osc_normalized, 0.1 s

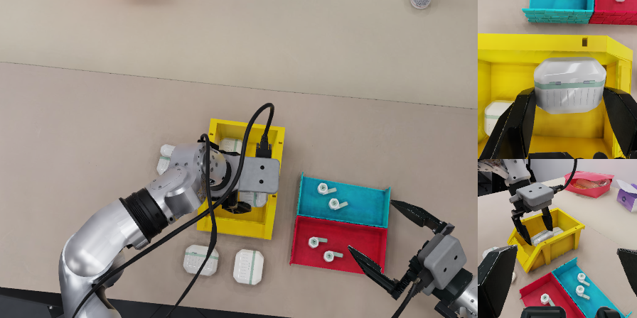R 281 -145 200, 55 81 -22, 82 -57 -1, 81. L 339 31 69, 7 -48 -87, -100 -6 -5, 53. Camera 107 15 1005, 29 4 -96, 15 -99 0

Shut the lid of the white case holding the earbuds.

[0.000, 0.000, 0.000, 0.000, 0.000, 0.000, -1.00, -0.001, -0.007, -0.040, 0.106, 0.033, -0.017, -0.13]
